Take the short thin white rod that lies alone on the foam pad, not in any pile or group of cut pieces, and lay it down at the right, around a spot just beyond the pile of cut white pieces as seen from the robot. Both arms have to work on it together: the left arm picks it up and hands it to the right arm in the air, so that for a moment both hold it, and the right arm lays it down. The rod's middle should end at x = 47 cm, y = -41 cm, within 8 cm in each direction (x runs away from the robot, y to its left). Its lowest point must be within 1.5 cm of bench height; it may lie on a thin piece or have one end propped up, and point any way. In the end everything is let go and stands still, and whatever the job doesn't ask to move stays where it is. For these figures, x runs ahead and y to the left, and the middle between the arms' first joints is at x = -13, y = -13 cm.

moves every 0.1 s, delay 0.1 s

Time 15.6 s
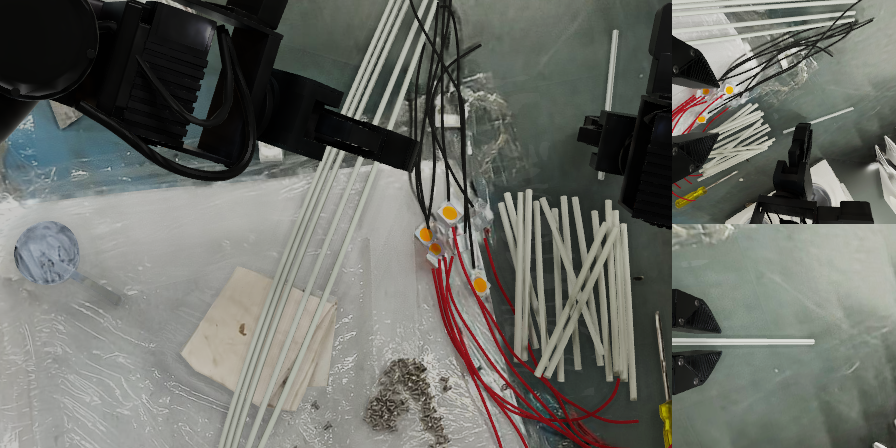C574 R568727340507588548599500484017e597670238 L508685316563577508571447454041e413627258

R499488500500499500506
R498475496500499500510
R498464491501500501508
R499463491502500501516
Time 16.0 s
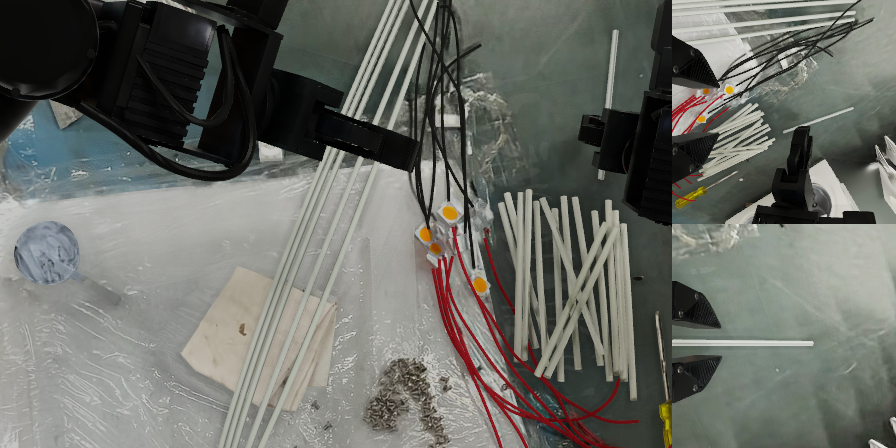C574 R567721338507588547599500485027e597670238 L508685316563577508571447454041e413627258

R501470489501500500512
R500481492500500500508
R501488496
R502494498e509494500
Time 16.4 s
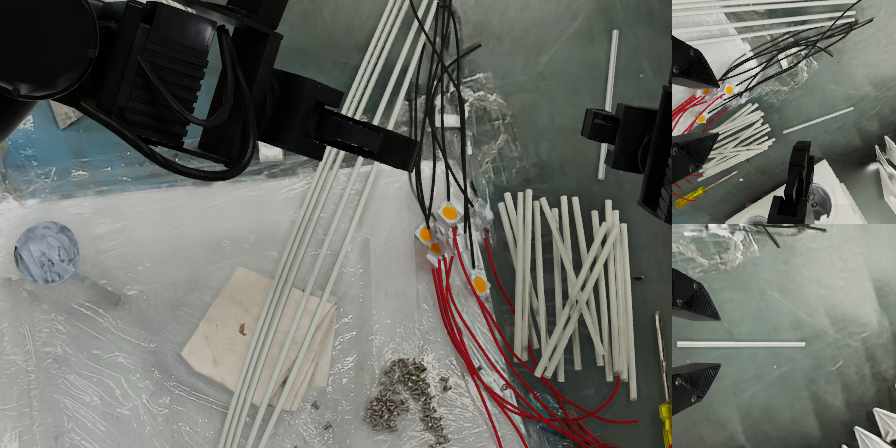C574 R566710334507588547599501485040e598669237 L508685316563577508571447454041e413627258

R502497500e508494500
R502499501
hold
R501498501
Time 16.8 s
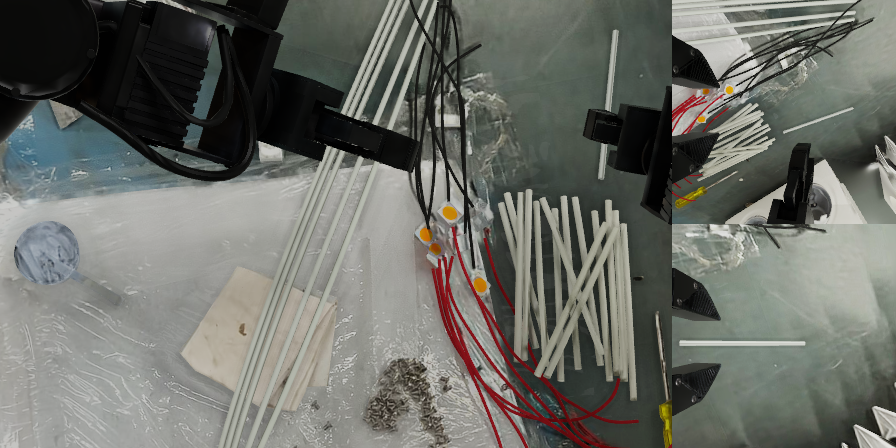C574 R566710334507588547599501485040e600668237 L508685316563577508571447454041e413627258

hold
hold
hold
hold
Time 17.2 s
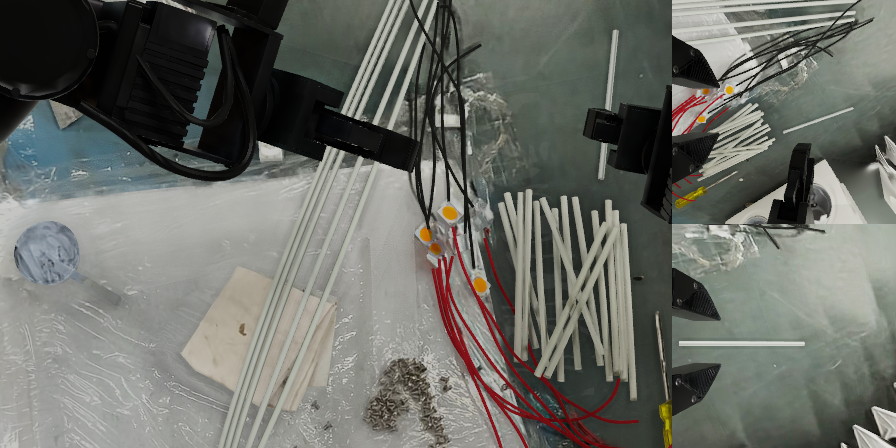C574 R566710334507588547599501485040e600668237 L508685316563577508571447454041e413627258

hold
hold
hold
hold
